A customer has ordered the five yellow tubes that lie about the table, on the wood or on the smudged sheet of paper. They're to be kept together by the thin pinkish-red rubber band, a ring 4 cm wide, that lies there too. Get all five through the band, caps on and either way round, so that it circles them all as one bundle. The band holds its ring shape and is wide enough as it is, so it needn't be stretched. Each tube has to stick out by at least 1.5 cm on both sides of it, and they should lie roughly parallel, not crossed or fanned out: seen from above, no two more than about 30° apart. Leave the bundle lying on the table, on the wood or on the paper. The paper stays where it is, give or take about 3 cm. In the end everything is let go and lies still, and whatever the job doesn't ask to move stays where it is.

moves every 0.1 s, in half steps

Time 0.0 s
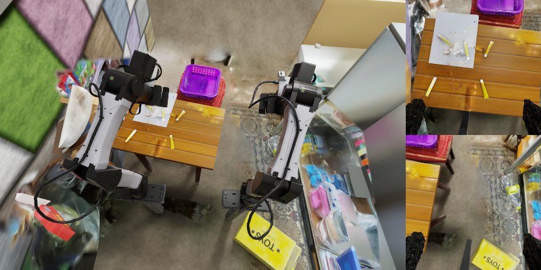C562 R570660365505587549600499492094 L458659372505587550600500491094

L492530499491502501495
L485558500484506502495
L478582500477508504500
L488558502485510500500
L494554504487512499494
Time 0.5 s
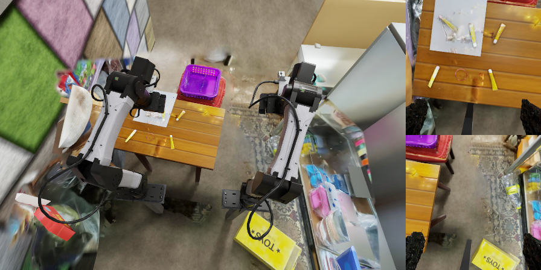C562 R570660365505587549600499492094 L453671371501592538600503491088

L493560506486514498494
L488580504479514498500
L491562505484514498500
L495562507484514498494
L495566507483514500494
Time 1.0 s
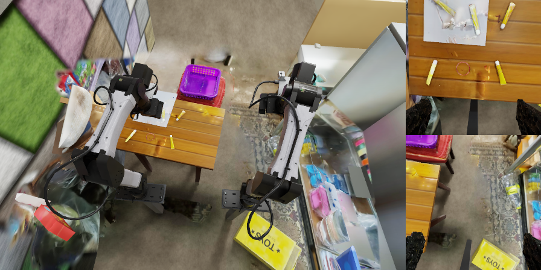C562 R570660365505587549600499492094 L450684371501596527599503487081

L490582504478514500500
L492566503483512500500
L490566503483512500494
L490568504483514500494
L485584500476514501500
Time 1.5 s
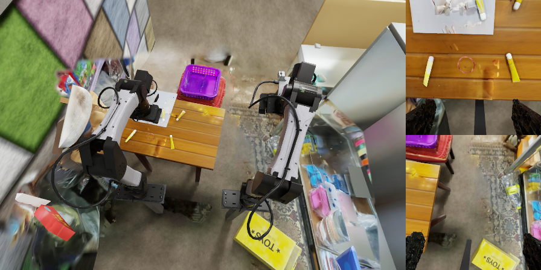C562 R570660365505587549600499492094 L446699371499599514598504482074

L489568500480512501500
L490568498483510500494
L487568499485510500494
L482584497480510503500
L486570497482510501500
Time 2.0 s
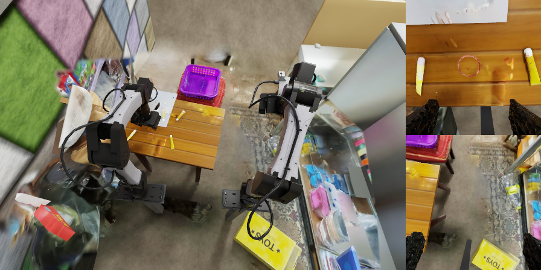C562 R570660365505587549600499492094 L443714371497600501597503477068

L488562497487508499500
L488552497494506500500
L489552496494504500500
L490550494494504500500
L491542494496504500500
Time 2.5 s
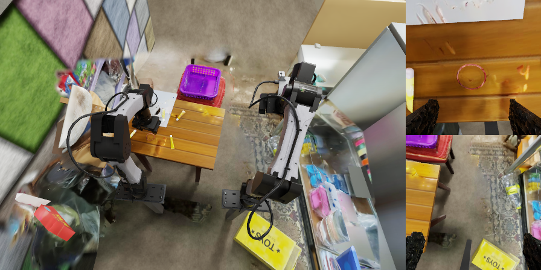C562 R570660365505587549600499492094 L441724371497600498597503475068

L491534494
L493528495
L494526493494502500500
L496512494496502500500
L500498494
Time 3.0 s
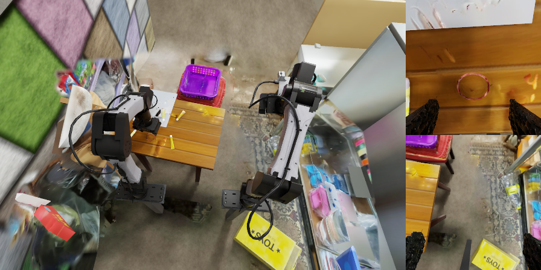C562 R570660365505587549600499492094 L441728372497600499597503474068

L501494492
L500494489
L499494491
L497494490
L499494491
L499494491
L499494491
L497494490
L497494490
L499494491
L499494491
L499494491
L499494491
L498512488496502500492
L495526485496502500492
L495538485496502500495
L493544484
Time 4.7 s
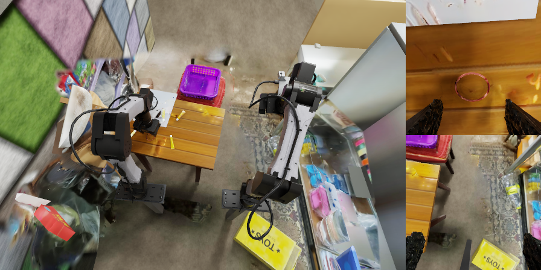C562 R570660365505587549600499492094 L441730371497600498596502474061

L493540491
L493530495
L494528498
L495528496
L496528494
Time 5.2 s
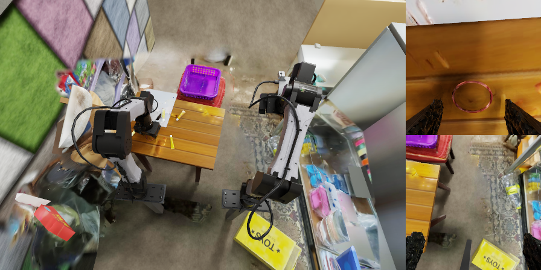C562 R570660365505587549600499492094 L441734371497600498596502474061

L496528494
L495526496
L496522494
L495518491
L495514491
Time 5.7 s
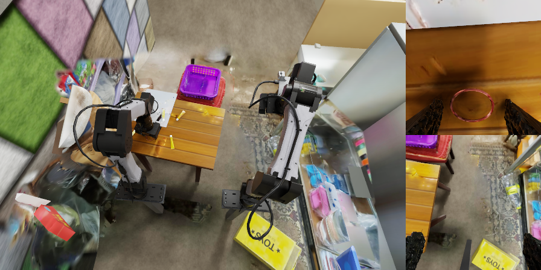C562 R570660365505587549600499492094 L441736371497600499596502474061

L495512491
L496512490
L496512490
L496512490
L496512490
L496512490
L495510491
L495510491
L496510490
L496510490
L495510491
L496510490
L496510490
L496510490
L496510490
L496510490
L496514490
L494518487
L494518487497500501474
L494518487496500500474
